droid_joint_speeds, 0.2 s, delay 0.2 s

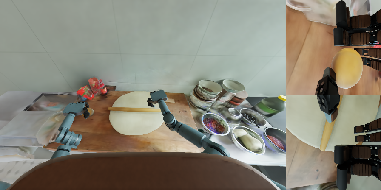R joints 137 -117 59 17 -103 -30 -79, 591 -98 97, -4 -13 -99, -97 24 1, 69, tips -74 -66 114, -89 -143 119, -69 -160 116, -14 -82 62, 5 -92 53. L joints -84 -82 -96 91 -143 8 -37, 504 454 65, -12 2 -99, 84 54 -8, 74, tips -71 67 111, -91 158 115, -63 161 113, -12 82 61, 8 91 52. Torso joints 157. Base. Camera 60 2 717, 71 -1 -71, 0 -100 0

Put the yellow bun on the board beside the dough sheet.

[0.00, 0.00, 0.00, 0.00, 0.00, 0.00, 0.00, 0.51, 0.000, 0.000, 0.000, 0.000, 0.000, 0.000, 0.000, 0.000, 0.000, 0.000, 0.000, 0.000, 0.000, 0.000, 0.000, 0.00, 0.00, -0.01, 0.01, -0.03, -0.02, 0.02, 0.53, 0.000, 0.000, 0.000, 0.000, 0.000, 0.000, 0.000, 0.000, 0.000, 0.000, 0.000, 0.000, 0.000, 0.000, 0.000, 0.000, 0.000, 0.000, 0.00]
